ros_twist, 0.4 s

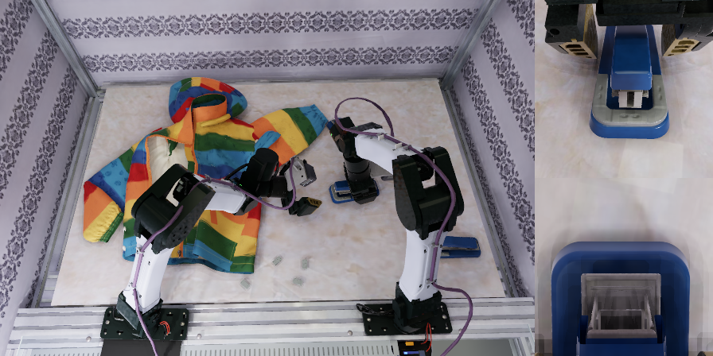R 346 -247 14, 1 -27 -96, -99 -17 4, 59. L 326 -110 53, 14 -91 -39, -99 -16 1, 84. Camera -150 8 953, 49 1 -87, -2 -100 -1

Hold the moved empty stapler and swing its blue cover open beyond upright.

right_twist: {linear: {x: 0.001, y: 0.000, z: -0.001}, angular: {x: 0.00, y: -0.01, z: 0.00}}
right_gripper: {position: 0.076}
left_twist: {linear: {x: 0.000, y: 0.000, z: 0.000}, angular: {x: 0.00, y: 0.00, z: 0.00}}
left_gripper: {position: 0.084}
